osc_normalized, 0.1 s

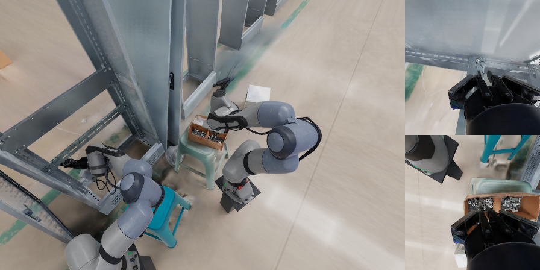R 287 -448 146, -8 6 -100, 85 53 -3, 13. L 637 426 145, 53 85 -9, -6 14 99, 26. Camera -227 20 1208, 44 -31 -84, -58 -82 0

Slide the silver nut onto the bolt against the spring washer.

[0.020, 0.065, 0.023, 0.043, 0.059, -0.008, 1.00, -0.021, -0.080, 0.022, -0.006, -0.003, -0.017, 0.42]
